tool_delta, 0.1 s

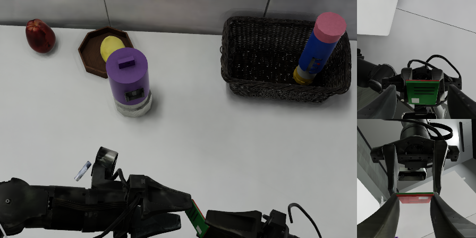R 43 609 112, -93 -15 32, 26 -92 30, 33. L -2 603 133, 96 28 5, 26 -92 30, 49. Camera 951, 0 91 41, 100 0 0

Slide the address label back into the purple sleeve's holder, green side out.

R500500500500500500490 L500500508500500500501
